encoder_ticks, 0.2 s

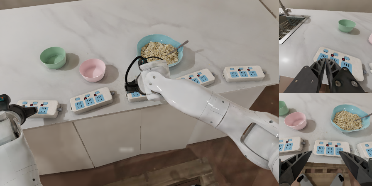R joints -35 -71 33 -77 101 40 -67, 599 -62 107, 58 0 -82, 1 -100 0, 75. L joints 55 -76 -106 -63 13 46 -24, 638 399 65, 75 5 -66, 7 -100 0, 0. Camera 92 84 791, 56 -15 -81, -26 -96 0
1650,1245,2422,1170,3193,2506,1281,75,2674,1188,837,1333,2192,2575,1771,0

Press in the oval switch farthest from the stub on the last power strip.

1650,1245,2422,1170,3193,2506,1281,76,2673,1192,834,1337,2191,2569,1768,0
